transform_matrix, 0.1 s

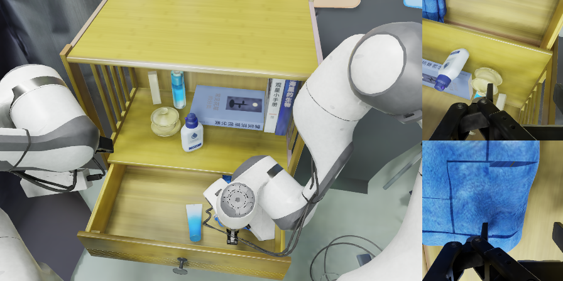R 329 -46 78, 34 1 -94, -94 -2 -34, 75. L 333 298 352, 56 -18 -81, -8 96 -28, 70. Camera -127 -38 960, 65 8 -75, 13 -99 0
right matrix: 0.025 -0.939 0.344 0.329 -1.000 -0.024 0.007 -0.046 0.002 -0.344 -0.939 0.078; gripper: 0.075
left matrix: -0.824 -0.080 0.561 0.333 -0.219 0.958 -0.185 0.298 -0.522 -0.275 -0.807 0.352; gripper: 0.070

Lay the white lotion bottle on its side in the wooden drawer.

right matrix: 0.040 -0.937 0.347 0.323 -0.999 -0.046 -0.007 -0.053 0.023 -0.347 -0.938 0.103; gripper: 0.074
left matrix: -0.764 -0.090 0.639 0.336 -0.206 0.973 -0.109 0.340 -0.612 -0.214 -0.761 0.387
